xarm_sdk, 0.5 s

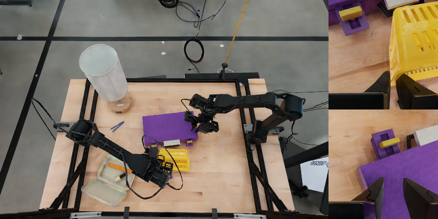R 23 -137 90, -32 39 -86, 22 92 33, 19. L -140 44 83, 32 -28 -91, -26 -95 20, 4. Camera -299 4 1055, 41 1 -91, 1 -100 -1
right.set_servo_cartesian([22.8, -137.4, 89.7, 158.9, -22.1, 175.0])
right.set_gripper_position(202)
left.set_servo_cartesian([-140.1, 43.7, 83.4, 167.5, -21.7, -10.4])
left.set_gripper_position(47)

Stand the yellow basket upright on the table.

right.set_servo_cartesian([22.8, -137.2, 89.8, 158.8, -22.0, 175.0])
left.set_servo_cartesian([-153.3, -7.1, 84.5, 156.9, -4.8, 0.8])
left.set_gripper_position(0)
